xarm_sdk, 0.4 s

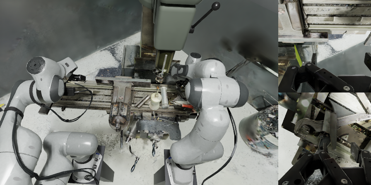R 539 -345 116, 0 0 -100, -48 88 0, 47. L 346 359 397, 48 -1 -88, 0 100 -1, 88. Camera -187 -17 1118, 54 1 -84, 5 -100 2
right.set_servo_cartesian([539.2, -345.1, 115.9, -179.9, 0.2, -151.4])
right.set_gripper_position(458)
left.set_servo_cartesian([346.1, 359.2, 396.7, -179.3, 28.9, -179.8])
left.set_gripper_position(850)

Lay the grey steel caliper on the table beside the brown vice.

right.set_servo_cartesian([542.8, -344.7, 79.4, -180.2, 0.1, -150.8])
right.set_gripper_position(462)
